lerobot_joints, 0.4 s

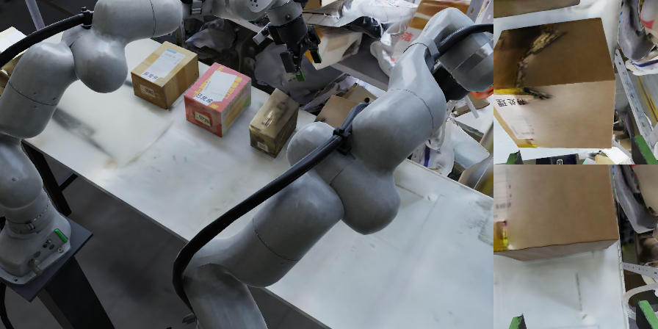R joints -31 38 19 -61 8 92 -104, 695 -450 309, 0 35 -94, 100 0 0, 88. L joints -16 45 -16 -58 -18 114 -108, 696 -132 289, -1 -51 -86, 100 -1 0, 87. Camera -303 -552 1260, 51 32 -79, 54 -84 0
{"right_j1.pos": -30.5, "right_j2.pos": 37.7, "right_j3.pos": 18.9, "right_j4.pos": -61.1, "right_j5.pos": 8.3, "right_j6.pos": 92.0, "right_j7.pos": -104.2, "right_grip.pos": 100, "left_j1.pos": -15.6, "left_j2.pos": 45.0, "left_j3.pos": -15.8, "left_j4.pos": -57.6, "left_j5.pos": -17.8, "left_j6.pos": 114.0, "left_j7.pos": -108.1, "left_grip.pos": 99}

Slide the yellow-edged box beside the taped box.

{"right_j1.pos": -30.3, "right_j2.pos": 38.3, "right_j3.pos": 18.8, "right_j4.pos": -59.3, "right_j5.pos": 8.2, "right_j6.pos": 90.6, "right_j7.pos": -104.0, "right_grip.pos": 100, "left_j1.pos": -15.7, "left_j2.pos": 44.9, "left_j3.pos": -15.6, "left_j4.pos": -57.0, "left_j5.pos": -17.5, "left_j6.pos": 113.1, "left_j7.pos": -108.4, "left_grip.pos": 100}
